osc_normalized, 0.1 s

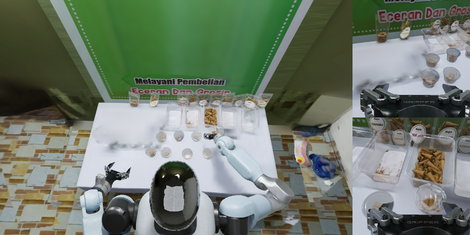R 587 -218 111, 63 13 -76, 20 -98 0, 95. L 297 328 245, 78 -23 -59, -27 -96 1, 104. Camera -86 -18 1441, 51 3 -86, 3 -100 -2

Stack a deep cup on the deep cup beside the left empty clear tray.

[0.009, -0.065, -0.012, 0.004, -0.002, -0.068, -0.89, 0.000, 0.000, 0.000, 0.000, 0.000, 0.000, -1.00]
